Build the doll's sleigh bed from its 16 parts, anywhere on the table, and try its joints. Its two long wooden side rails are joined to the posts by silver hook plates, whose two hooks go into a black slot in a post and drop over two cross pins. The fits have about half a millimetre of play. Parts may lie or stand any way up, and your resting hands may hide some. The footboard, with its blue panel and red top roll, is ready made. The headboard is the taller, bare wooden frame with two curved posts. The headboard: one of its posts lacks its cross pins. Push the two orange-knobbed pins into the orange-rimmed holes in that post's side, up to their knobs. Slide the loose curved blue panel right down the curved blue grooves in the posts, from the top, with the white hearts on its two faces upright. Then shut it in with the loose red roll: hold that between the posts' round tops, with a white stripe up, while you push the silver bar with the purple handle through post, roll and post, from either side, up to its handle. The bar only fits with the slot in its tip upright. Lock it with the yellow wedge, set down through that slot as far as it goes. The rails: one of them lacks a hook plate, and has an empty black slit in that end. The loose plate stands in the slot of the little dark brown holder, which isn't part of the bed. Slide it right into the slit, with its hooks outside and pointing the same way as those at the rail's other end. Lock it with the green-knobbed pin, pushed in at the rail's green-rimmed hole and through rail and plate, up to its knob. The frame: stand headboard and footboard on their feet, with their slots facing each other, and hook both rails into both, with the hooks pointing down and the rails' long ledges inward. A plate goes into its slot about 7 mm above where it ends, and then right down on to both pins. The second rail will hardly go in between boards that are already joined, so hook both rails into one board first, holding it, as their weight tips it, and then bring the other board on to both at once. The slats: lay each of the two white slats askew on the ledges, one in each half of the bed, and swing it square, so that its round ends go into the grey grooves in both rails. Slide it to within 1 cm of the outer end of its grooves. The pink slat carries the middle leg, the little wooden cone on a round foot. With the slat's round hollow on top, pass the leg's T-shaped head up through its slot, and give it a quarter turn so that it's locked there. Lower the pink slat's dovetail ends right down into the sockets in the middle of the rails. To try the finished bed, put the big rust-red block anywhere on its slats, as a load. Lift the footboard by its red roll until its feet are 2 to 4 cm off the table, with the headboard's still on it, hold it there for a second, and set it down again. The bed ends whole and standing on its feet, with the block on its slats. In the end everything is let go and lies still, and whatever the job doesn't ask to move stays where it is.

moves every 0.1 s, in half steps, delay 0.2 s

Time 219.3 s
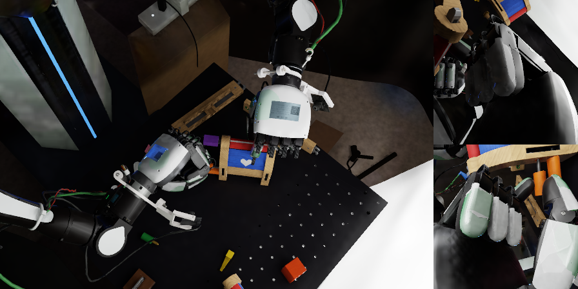C566 R490715330540580545463559428011 L514698335446583488499485401015

R504500499 L493504501
L493504501
L493504501
L493504501
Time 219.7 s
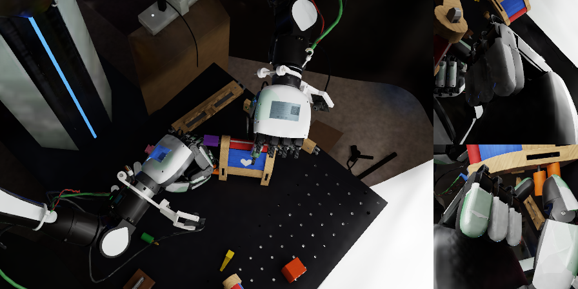C566 R492715330540580545463559428011 L514698335446583488499485401015

L493504501
L493504501
L493504501
L492504500
L493504501
L493504501
L493504501
L493504501
R506500500 L493504501
R513500499 L493504501
R511500500 L493504501
R511500500 L493504501
R511500500 L493504501
R510500499 L493504501
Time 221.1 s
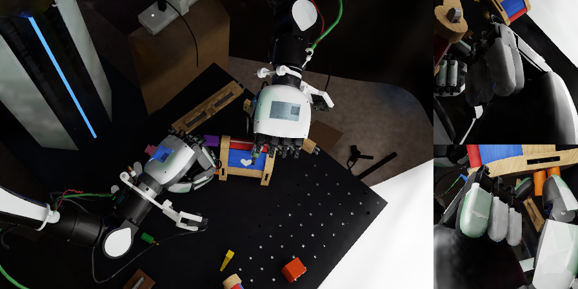C566 R493715330540580545463559428011 L514698335446583488499485401015

R507500502 L493504501
R507500502 L493504501
R507500502 L493504501
R507500502 L493504501
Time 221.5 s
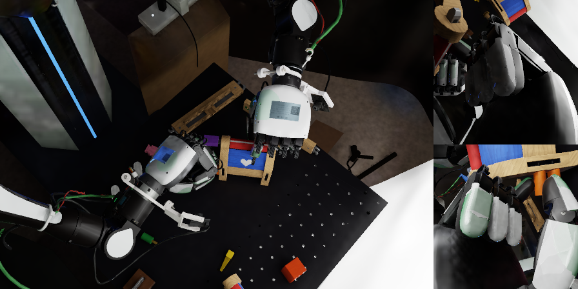C566 R494715330540580545463559428011 L514698335446583488499485401015

R506500500 L493504501
R506500500 L492504500
R504500502 L492504500
R504500502 L492504500
L492504500
L490504501
L489504500
L489504500
L489504500
L487504498
R500500500501500501516 L490504498
R500500500501500501516 L493504498
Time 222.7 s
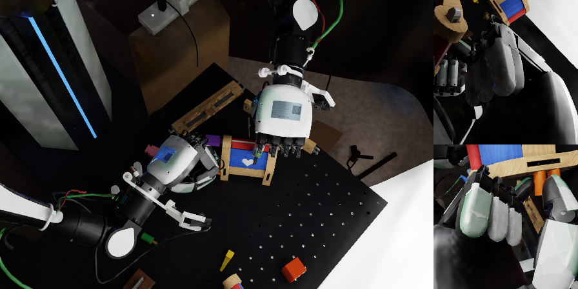C566 R494715330540580545463559428011 L515698335446583488500486401015

R500500500500498500510 L494504500
R496500501500496497507 L496504501
R496500501501498499506 L496504501
R496500501500498500505 L496504501
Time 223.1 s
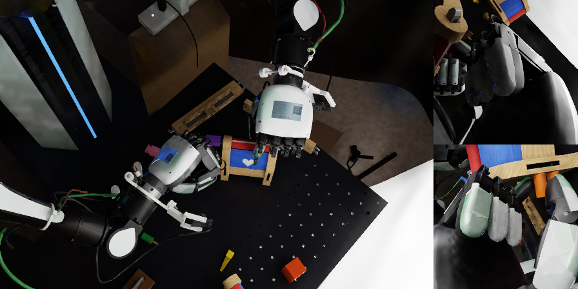C566 R495716329540580545462559428015 L515698335446583488499485401015

R496498501500498500505 L496504501
R497498500500500500505 L496504501
R497498500500500500505 L496504501
R497500500500500500505 L496504501
R499500499500500500505 L496504501
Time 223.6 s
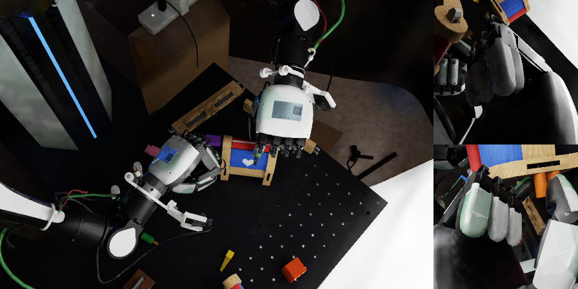C566 R495716330540580545463559428016 L515698335446583488499485401015

R499500499500500500505 L496504501
R499500499500500500505 L496504501
R499500499500500500505 L496504501
R499500499500500500505 L496504501
L496504501
L496504501
L496504501
L496504501
R489494500 L496504501
R477488499 L496504501
R470486495 L496504501
R468486492 L496504501
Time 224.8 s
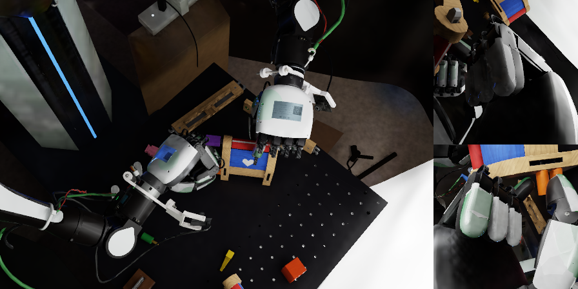C566 R494715330540580545464559428017 L515698335445583488499485401015

R470482498497500497500 L496504501
R470478504496502493500 L496504501
R476462518495500489481 L496504501
R478452529493500484481 L496504501
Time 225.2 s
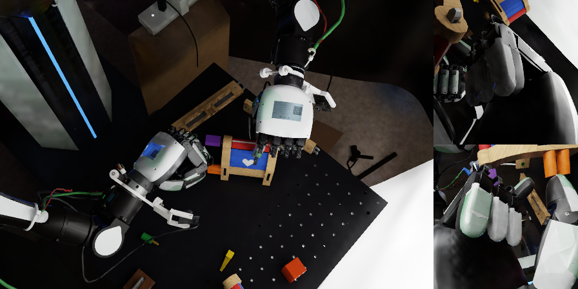C566 R489711330542579545465560428017 L515698335445583488499485401015

R489448535493500481491 L494504503
R498450538495498483500 L494504503
R503458533496498487500 L496504501
R508464528496500487500 L496504501
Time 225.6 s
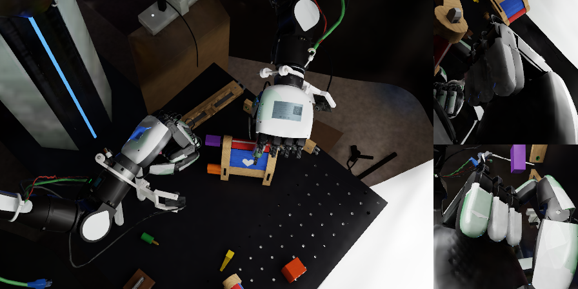C566 R486703336551576541472560425000 L515698335445583488499485401015

R505480517497500494500 L496504501
R501492507 L496504501
L496504501
L496504501
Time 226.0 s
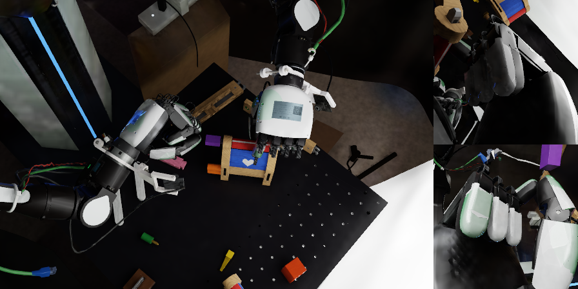C566 R487698340555573540476560424000 L515698335445583488499485401015

L496504501
L496504501
L496504501
L496504501
L496504501
L496504501
L496504501
L496504501
L496504501
R507502499 L496504501
R513504499 L494504503
R513504499 L496504501
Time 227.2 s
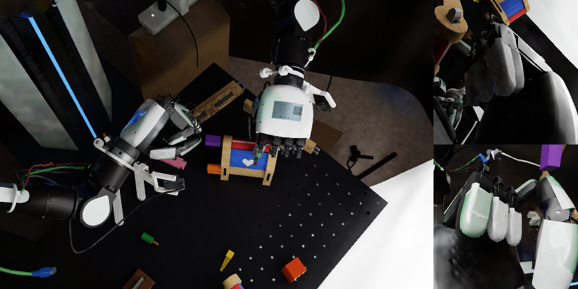C566 R487697340555573540476560423000 L515698335445583488499485401015

R514502500 L496504501
R516502499 L496504501
R514502498 L496504501
R517502498 L494504503
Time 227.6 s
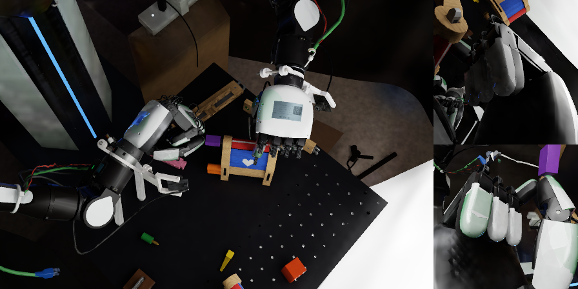C566 R489698340555574540476559423000 L515698335445583488499485401015

R520502498 L493504501
R518502496 L492504500
R514502498 L489504500
R510502496 L486502500
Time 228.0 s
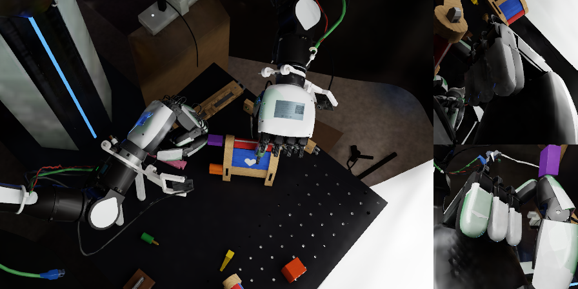C566 R490698340554573541477560423000 L516698336446583488500486401015

R510502496 L484502498
R510502496 L484504498
R510502496 L484504498
R507502496 L483502497500504506490
R506502494 L482502498500504506490
R504502496 L480502497500504506490
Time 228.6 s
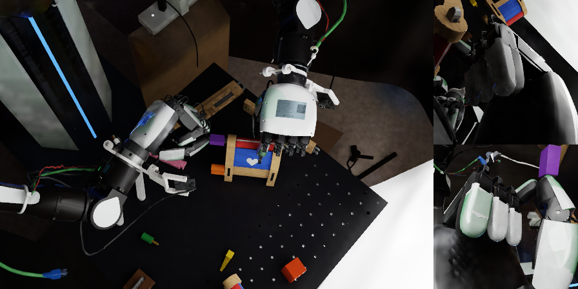C566 R491698340555573541477560423000 L517698336447584488501486401015

R502502496 L477502497500504506490
L477504497500504506490
L477502497501504507490
L477502497501504507490
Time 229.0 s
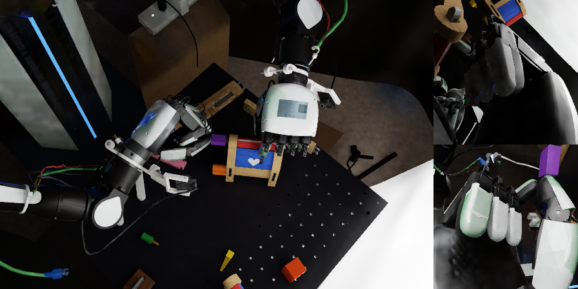C566 R492698340555573540477560423000 L517698336447584487501486401015

L477502497500504506490
L477502497500504506490
L477502497500504506490
L477502497500504506490
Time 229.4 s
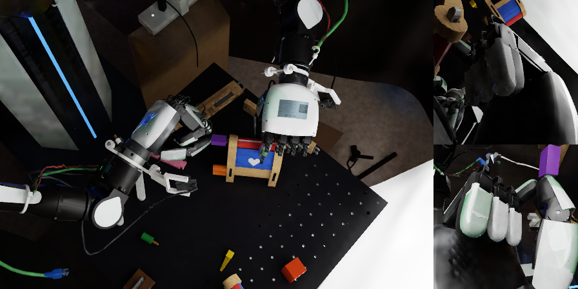C566 R492698340555573540477560423000 L518698336447584487501486401015

R499500496 L472502497501504504490
R497500494 L468500495501504504490
R499500496 L469500496500504506490
L463500493498506507490
R499500496 L458500493500506508490
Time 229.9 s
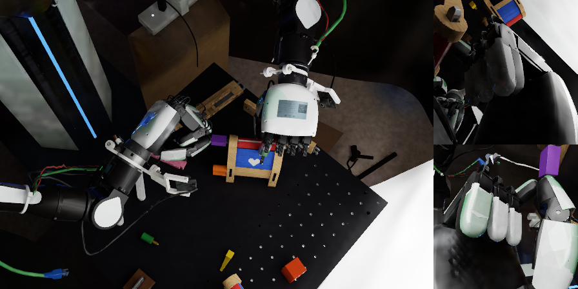C566 R492698340555573540477560423000 L518698336448584487502486401015

R499500496 L454500492500506508490
R499500496 L448502492500508508490
L449502493500508508490
L452502493500508511490
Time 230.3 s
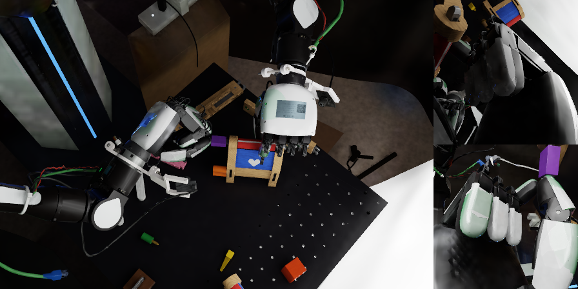C566 R492698339555573540477560423000 L517698336450585487503486401015

L452502493500510511490
L452502493500510514490
L452502493500510514490
L452502493500510511490
